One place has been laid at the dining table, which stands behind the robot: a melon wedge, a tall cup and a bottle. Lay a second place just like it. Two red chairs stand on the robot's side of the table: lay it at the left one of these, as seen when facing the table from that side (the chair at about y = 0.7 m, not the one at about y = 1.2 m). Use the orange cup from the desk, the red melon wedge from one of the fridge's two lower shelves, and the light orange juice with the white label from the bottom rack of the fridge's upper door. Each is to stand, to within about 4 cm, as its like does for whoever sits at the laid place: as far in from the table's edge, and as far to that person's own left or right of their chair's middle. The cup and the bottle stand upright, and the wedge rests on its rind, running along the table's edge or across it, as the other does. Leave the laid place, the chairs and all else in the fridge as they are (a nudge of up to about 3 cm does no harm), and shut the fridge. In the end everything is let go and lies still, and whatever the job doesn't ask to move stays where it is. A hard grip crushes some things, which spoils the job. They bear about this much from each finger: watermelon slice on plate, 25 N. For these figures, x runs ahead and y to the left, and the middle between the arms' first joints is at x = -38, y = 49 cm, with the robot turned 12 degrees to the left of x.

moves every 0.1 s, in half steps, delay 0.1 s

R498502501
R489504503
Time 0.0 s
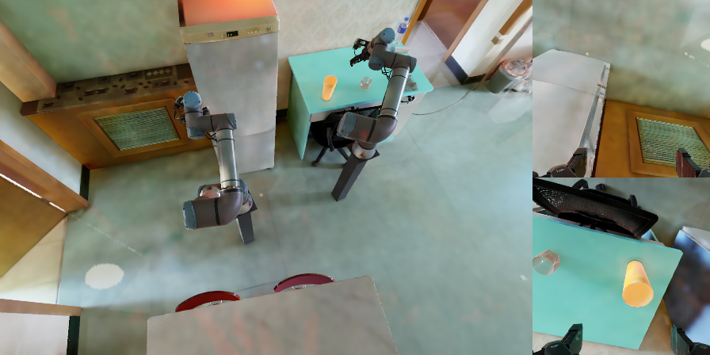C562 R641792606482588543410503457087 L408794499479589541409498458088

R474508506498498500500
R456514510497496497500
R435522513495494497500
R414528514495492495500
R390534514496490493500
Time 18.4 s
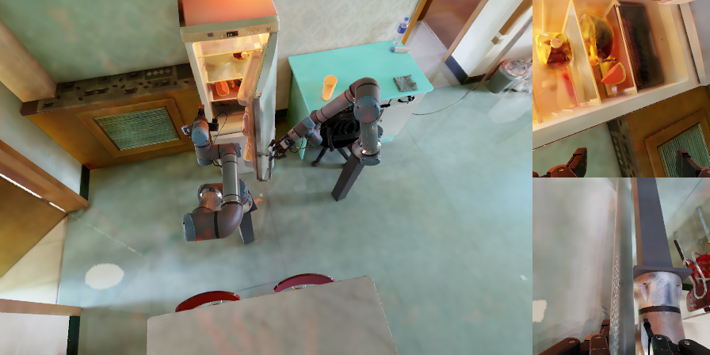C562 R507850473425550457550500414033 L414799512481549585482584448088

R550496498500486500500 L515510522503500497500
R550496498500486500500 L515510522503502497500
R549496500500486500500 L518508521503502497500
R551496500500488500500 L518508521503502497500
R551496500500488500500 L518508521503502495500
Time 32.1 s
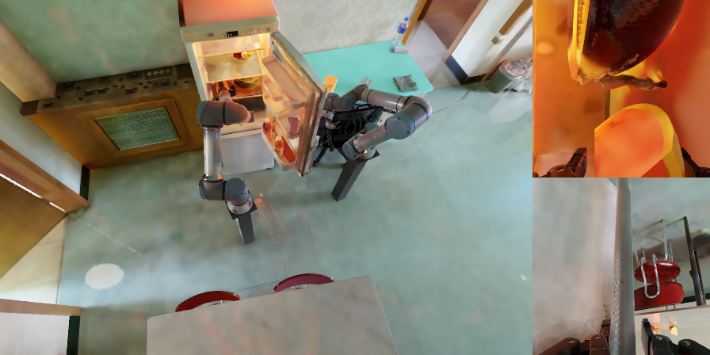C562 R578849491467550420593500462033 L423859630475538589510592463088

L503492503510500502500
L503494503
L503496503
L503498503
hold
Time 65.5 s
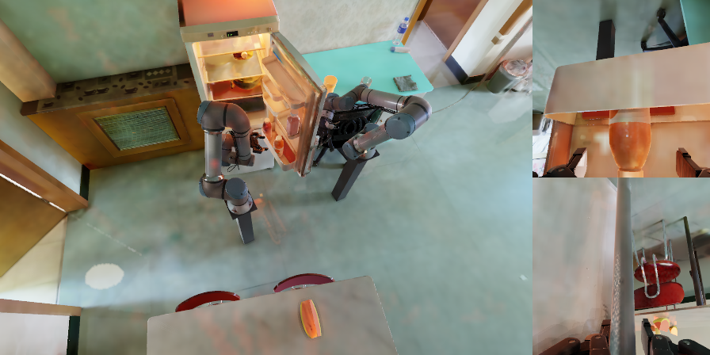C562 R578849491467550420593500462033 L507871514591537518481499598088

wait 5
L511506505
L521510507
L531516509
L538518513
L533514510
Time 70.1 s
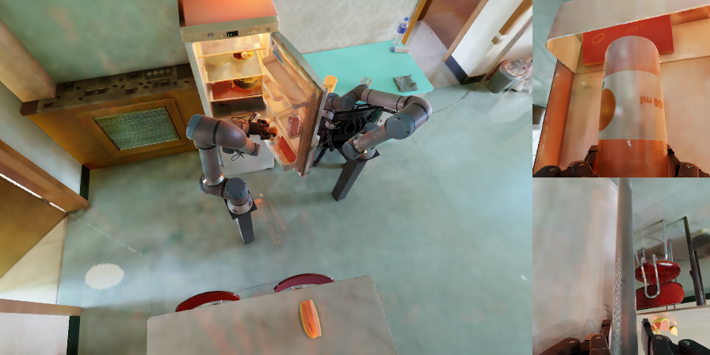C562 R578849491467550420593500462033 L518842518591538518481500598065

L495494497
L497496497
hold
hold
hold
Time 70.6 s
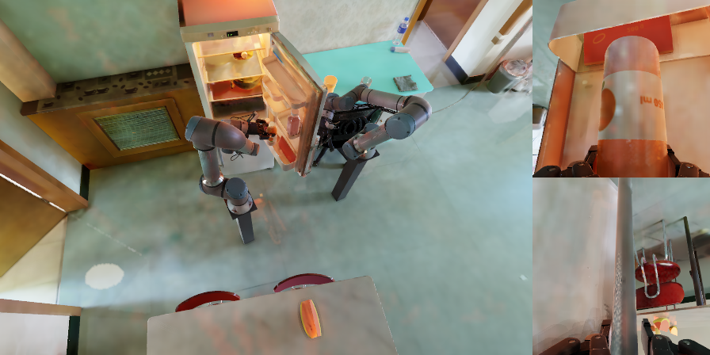C562 R578849491467550420593500462033 L517841517591537518481500598065

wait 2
L495500505
L478498515500494500490
L452496529500486500490
L416490548500476500490
L378484563500466500490
L340478573500458500490
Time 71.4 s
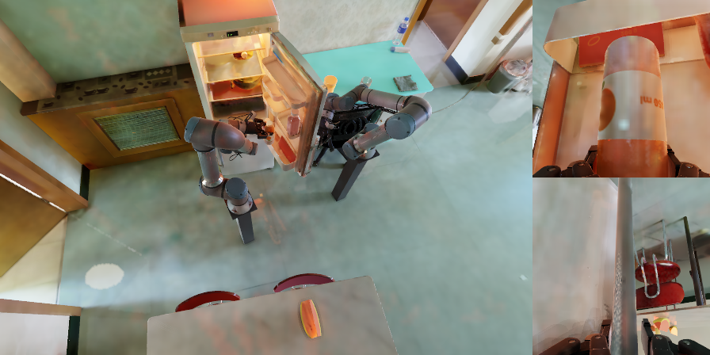C562 R578849491467550420593500462033 L512841520590537522476500597065

L300474577500448500490
L264470573500440500490
L232466563500434500490
L286472543500448500490
L267470526500444500490
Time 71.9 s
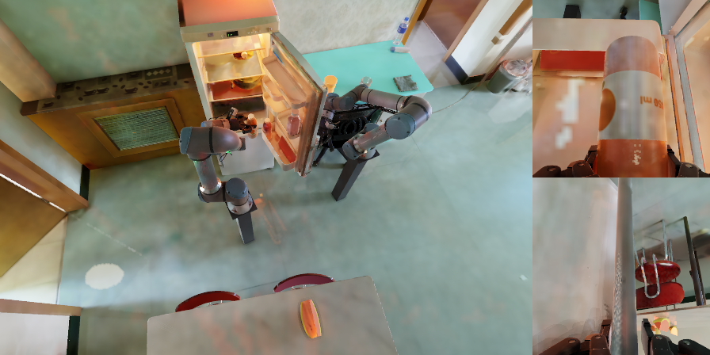C562 R578849491467550420593500462033 L482837531581537546451500587065

L247466507500438500490
L296474500500450500490
L266468480500444500490
L245466457500438500490
L294472460500450500490
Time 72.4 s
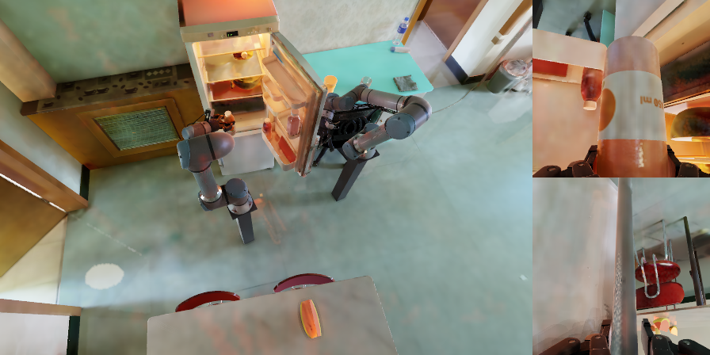C562 R578849491467550420593500462033 L447833533564538567428500569065

L271468436500444500490
L260464411500440500490
L309470423500450500490
L294466399502446500490
L293464378502442500490
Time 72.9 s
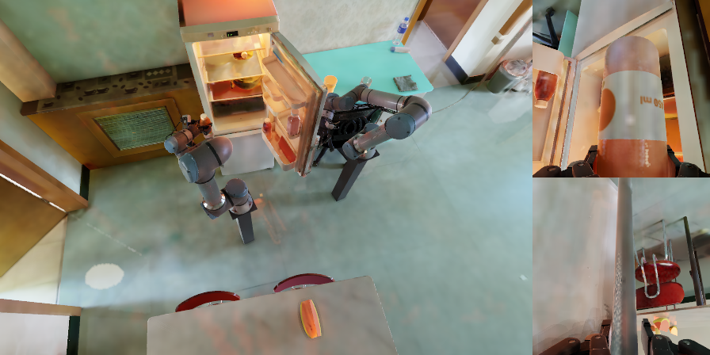C562 R578849491467550420593500462033 L413828523542538583411500545065

L284462353502438500490
L332470377500450500490
L343470367500452500490
L358470363500454500490
L367470359500454500490
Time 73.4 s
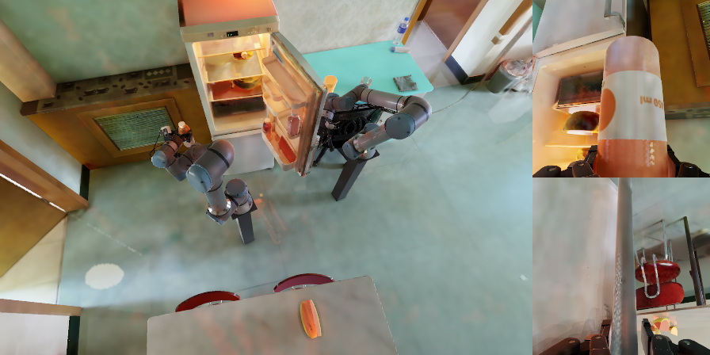C562 R578849491467550420593500462033 L385824505517537591402500519065

L381472362500458500490
L404476380500464500490
L431480409500472500490
L457486440500482500490
L475490465500490502490
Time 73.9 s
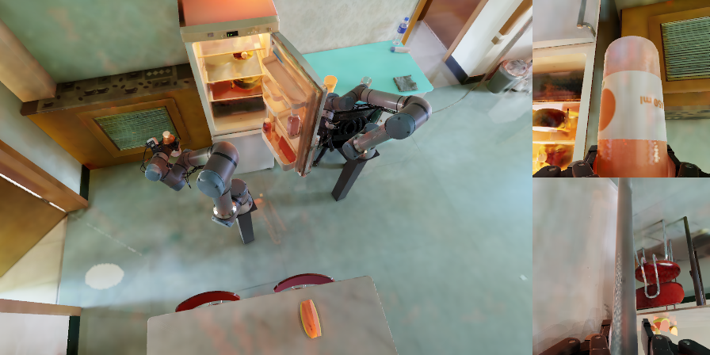C562 R578849491467550420593500462033 L369820486498537593400500498065

L486494482
L492496492
L495498497
L497498497
hold
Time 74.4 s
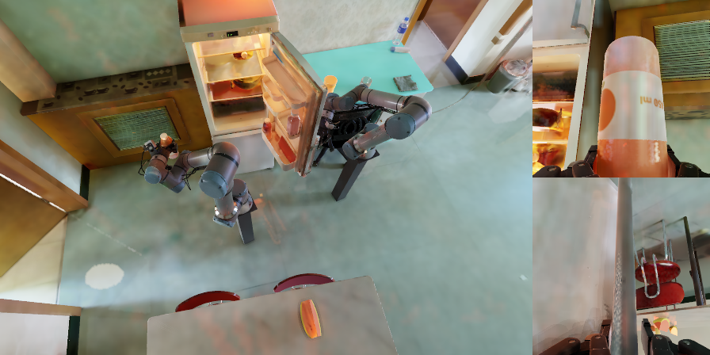C562 R578849491467550420593500462033 L366819483495537593400500495065

hold
hold
L495500495500498500490
L482500473500490498490
L461502439500480498490
L437502396500466500490
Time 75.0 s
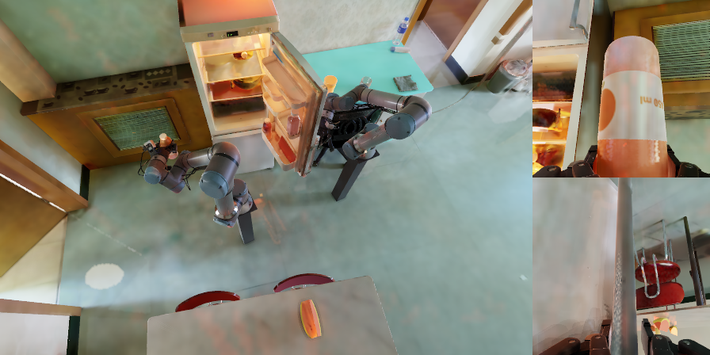C562 R578849491467550420593500462033 L365819482494537593400499494065

L413504347500452500490
L400506299498440500490
L396508250499428498490
L420506293499440498490
L428506260499432498490
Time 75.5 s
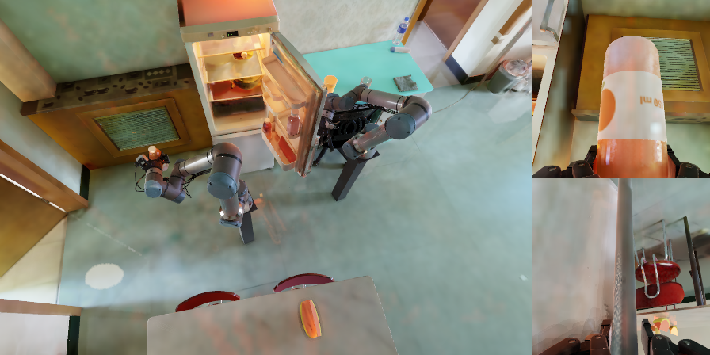C562 R578849491467550420593500462033 L352819458471538588405499469065

L443504225500424500490
L460504274500440500490
L477504231500428500490
L502504196500420500490
L508504253500434500490
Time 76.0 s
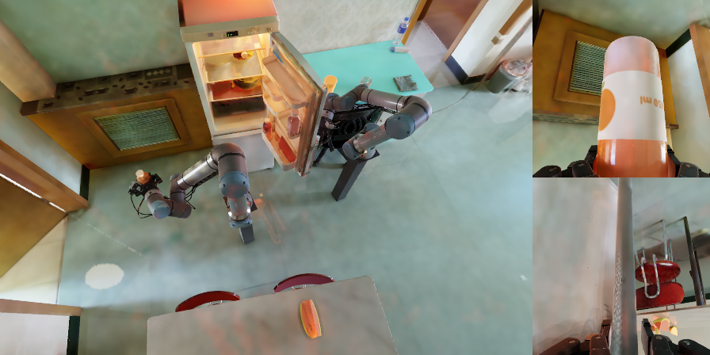C562 R578849491467550420593500462033 L344819421442538572422499438065

L534504216500424500490
L534504292500444498490
L562504254500434498490
L595504225500424498490
L584504273500438500490
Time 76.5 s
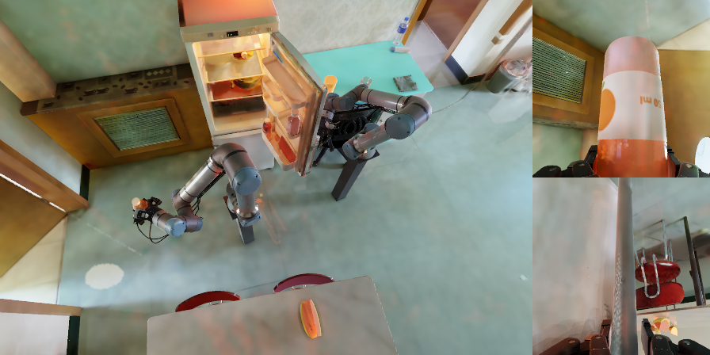C562 R578849491467550420593500462033 L348819382420538547449499414065

L616502252502430500490
L643502249502426500490
L620502303502440500490
L643502300502436500490
L657500310500436500490
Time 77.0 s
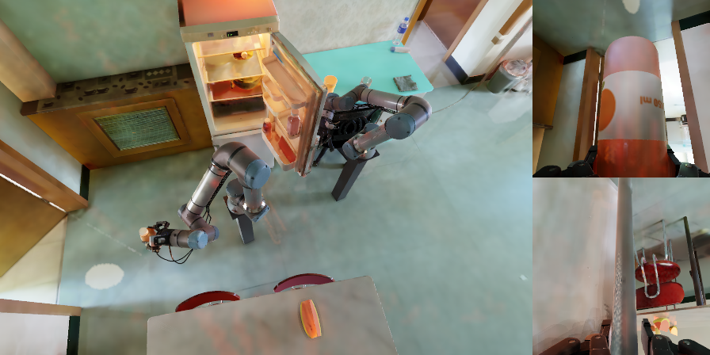C562 R578849491467550420593500462033 L365819345409538516483499401065

L670500317500436502490
L670502333500440502490
L652502364500448502490
L616502403502462500490
L577504438502474500490
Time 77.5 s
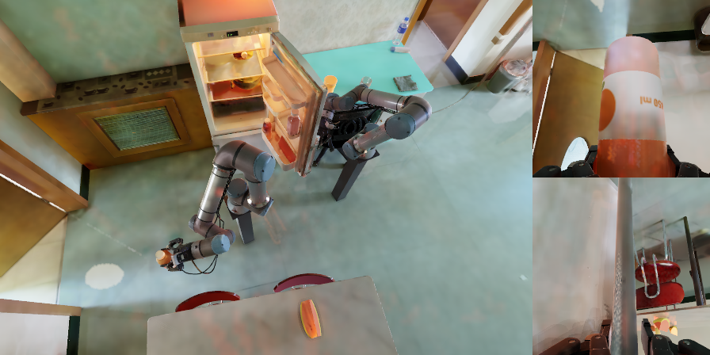C562 R578849491467550420593500462033 L388819319408537487514499401065

L545504466502486500490
L523504483502492500490
L510504492
L505504497
hold
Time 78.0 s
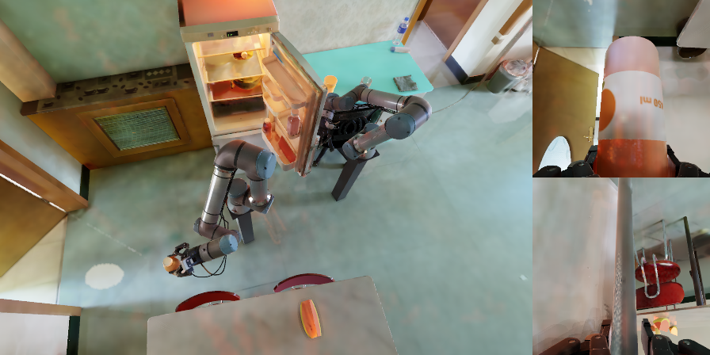C562 R578849491467550420593500462033 L396819313410537479522500403065

hold
hold
hold
L505500489
L520498453500492500490
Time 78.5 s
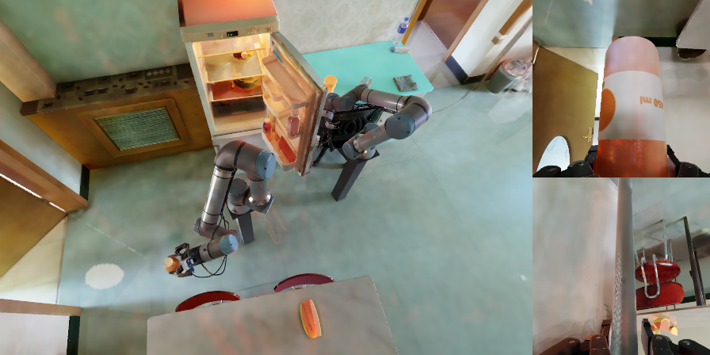C562 R578849491467550420593500462033 L396819313410537479523500403065

L545496400498482500490
L584494333498470500490
L632498269498456500490
L618500302500464500490
L668506265500454500490
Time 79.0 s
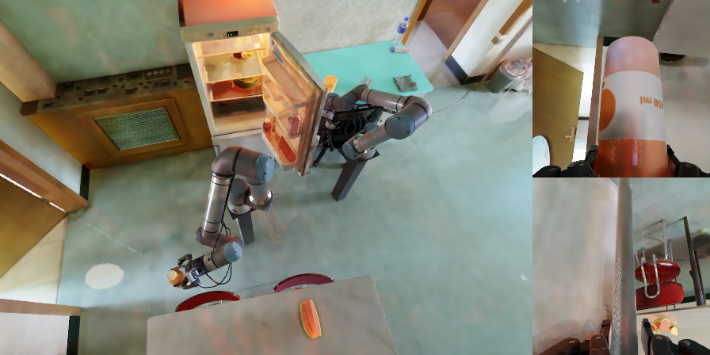C562 R578849491467550420593500462033 L405819295413537469533500406065

L635506325500466500490
L699518283500456500490
L661516335500466500490
L741530293500452500490
L694524343500462500490
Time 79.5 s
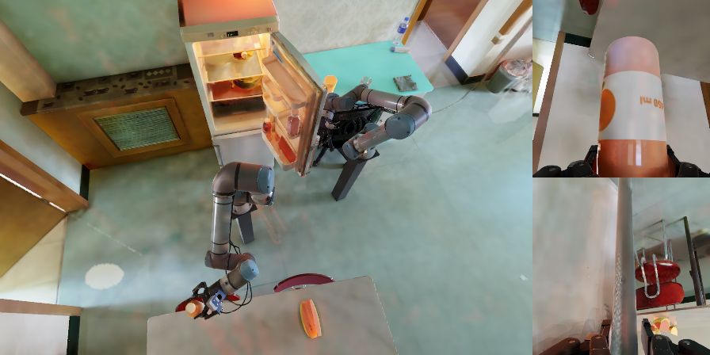C562 R578849491467550420593500462033 L429821265421537451552500415065

L784542312500450500490
L727534360500462500490
L675526398500472500490
L755544383500460500490
L702536413500470500490
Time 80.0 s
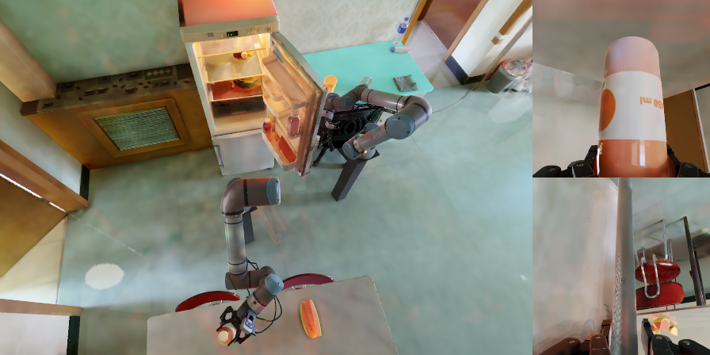C562 R578849491467550420593500462033 L462826241433537436569500428065

L820562392500454500490
L760550421498462500490
L701538444498472500490
L781558451500462500490
L720546467500470500490
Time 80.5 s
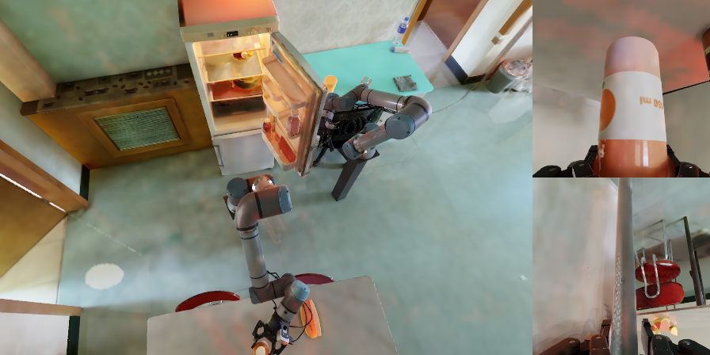C562 R578849491467550420593500462033 L500834228446537424582500442065

L829574475500456500490
L762560487500466500490
L701546495500474500490
L762564514500466500490
L702550516500474500490
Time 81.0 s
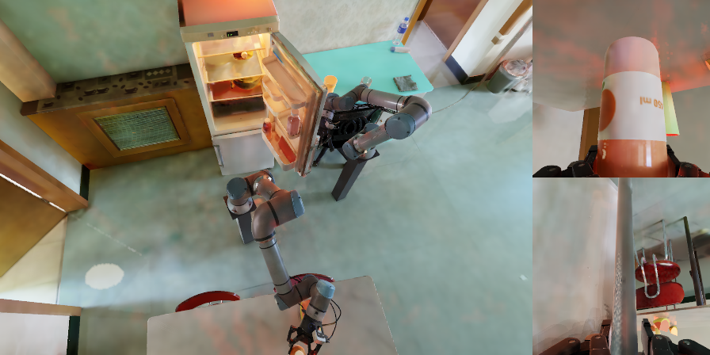C562 R578849491467550420593500462033 L538843224461537416591500458065

L783574540500462500490
L722558535500472500490
L765574560500466498490
L700556550500474498490
L720564568500470498490
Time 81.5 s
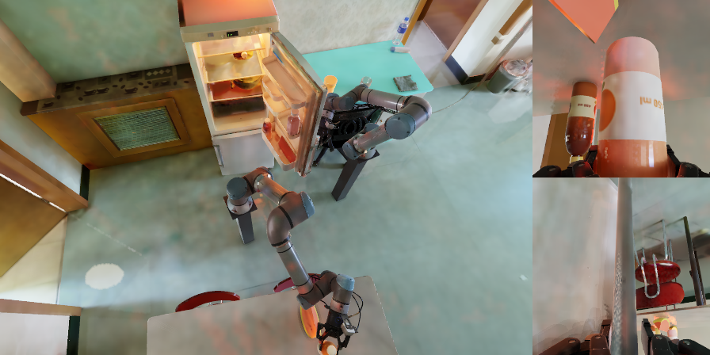C562 R578849491467550420593500462033 L574853229475537411596500473065

L709562573500472500490
L678552566500476500490
L628536549500484500490
L577522531500490500490
L541510516
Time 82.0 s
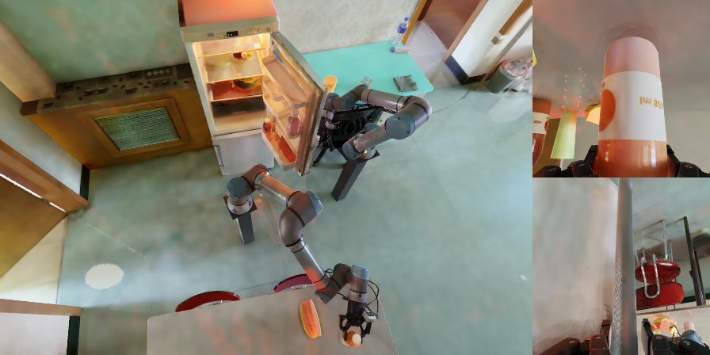C562 R578849491467550420593500462033 L602861238487538408599500486065

L519504507
L510500502
L504498501
hold
hold
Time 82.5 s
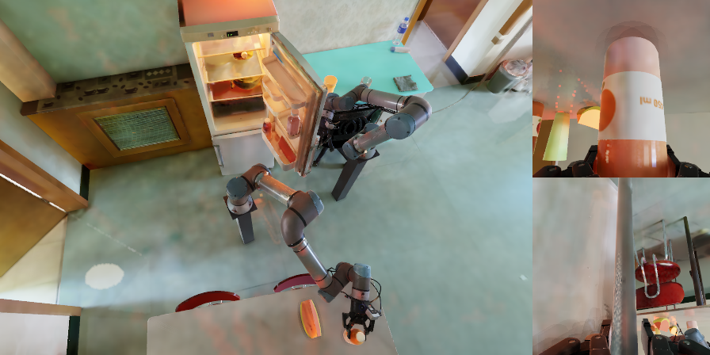C562 R578849491467550420593500462033 L606862240489538408599500488065

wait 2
L498500500
L498502500
L500504502
L500506502
L500508502
L500508502
L500510502
L500512502
L500512502
L500512502
L500512502
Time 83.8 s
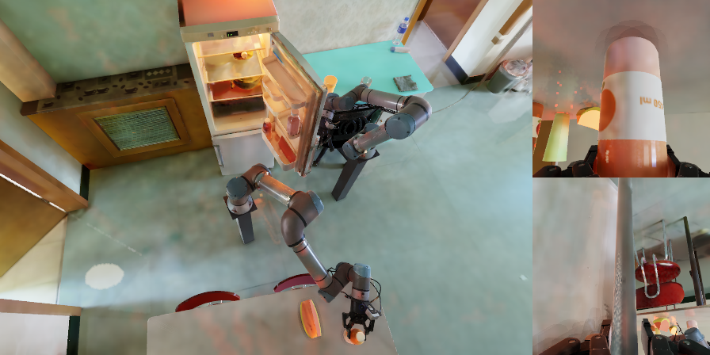C562 R578849491467550420593500462033 L606863240489538408599500488065

L500512502
L498512501
L498512501
L498512500
L500510500
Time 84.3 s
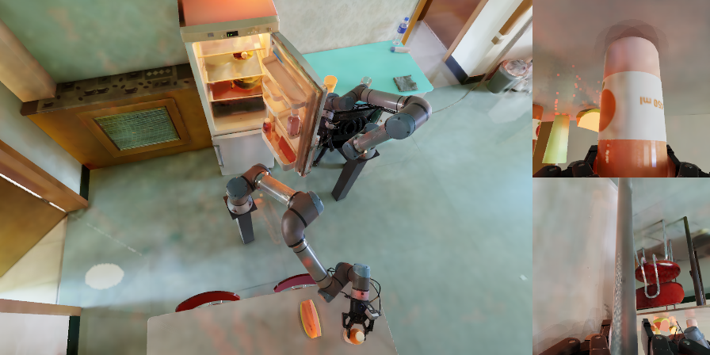C562 R578849491467550420593500462033 L606865240489538408599500488065

L500508500
L500508500
L500506500
L500506500
L500506500
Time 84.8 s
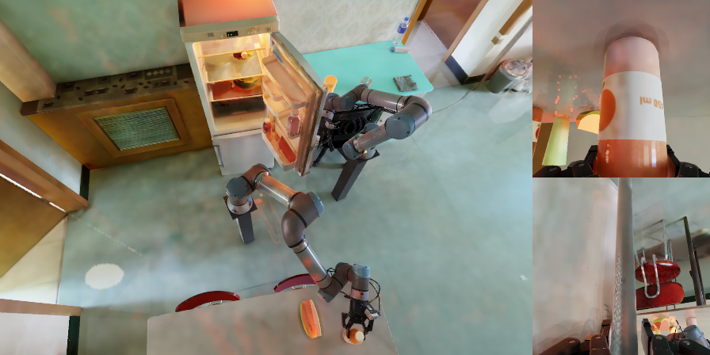C562 R578849491467550420593500462033 L606866240489538408599500488065

L500508500
L500506500
L500506500
L500506500
L500508500
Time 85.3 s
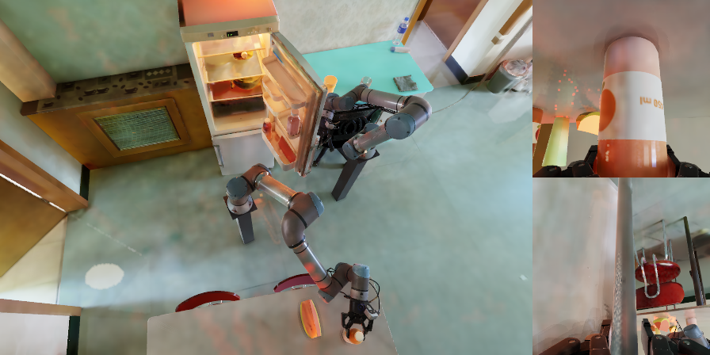C562 R578849491467550420593500462033 L606867240489538408599500488065

L500510500
L500500500
hold
hold
hold
L500500500500500500524
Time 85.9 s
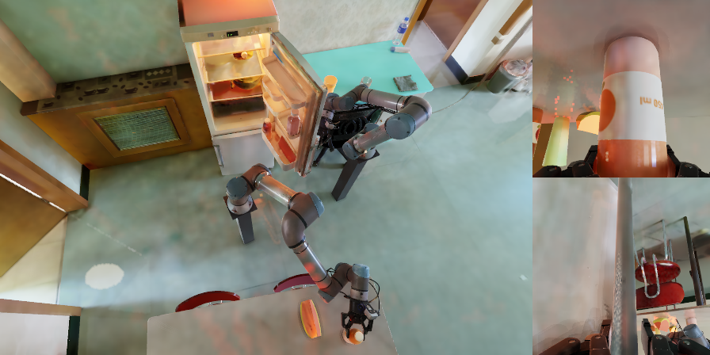C562 R578849491467550420593500462033 L606867240489537408599500487065

L500500500500500500524
L500500500500500500524
L500500500500500500524
L504478534500500500522
L509458566500500500505
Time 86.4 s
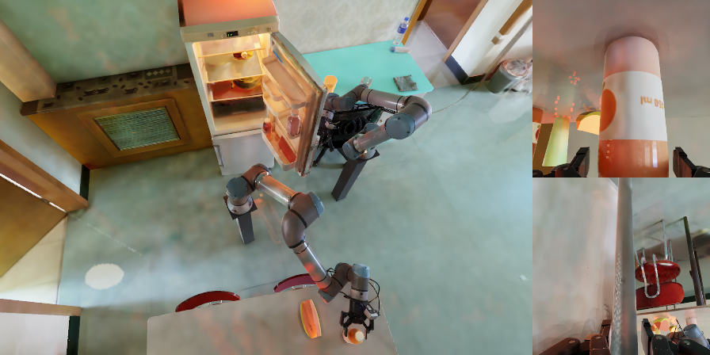C562 R578849491467550420593500462033 L606867240489537408599500487086

L512434595
L514412612
L513400618
L512392620
L513388618
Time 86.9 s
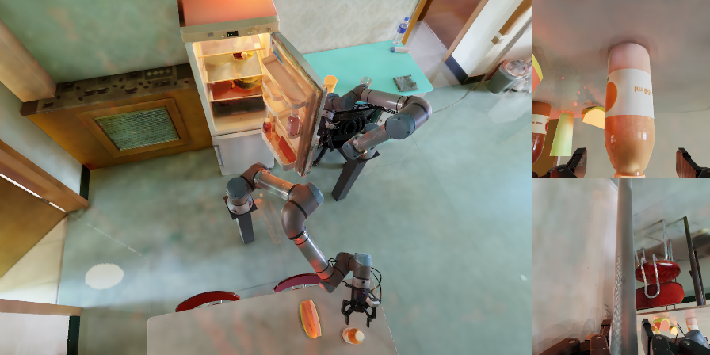C562 R578849491467550420593500462033 L608858254489537408599500487088

L513386618
L509412591
L506438561
L502464535
L500480518
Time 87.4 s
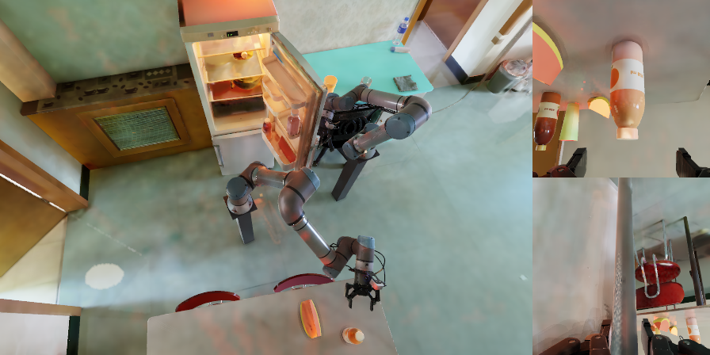C562 R578849491467550420593500462033 L610844268489537408599500487088

L500488508
L499492504
L500494502
hold
hold
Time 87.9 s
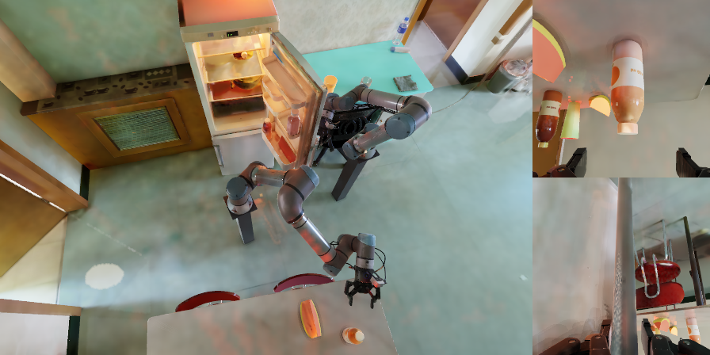C562 R578849491467550420593500462033 L610842270489537408599500487088

hold
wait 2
R497500497500500500507 L489498502
R495500495500500500506 L479492503
R491500494500502500506 L468486507
R488500491500502500506 L459482507502502500500
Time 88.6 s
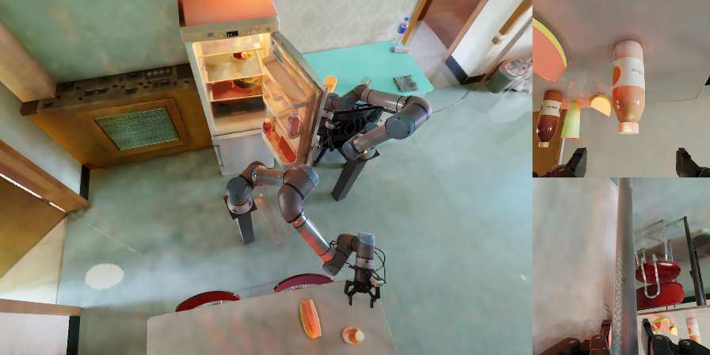C562 R578849490467550420593500462035 L609841270489537408599500488088

R488502491 L459480507
R488502491 L457480508
R488502491500504500500 L457480508
R488500491 L455480508
R487500493 L455478508500502498500
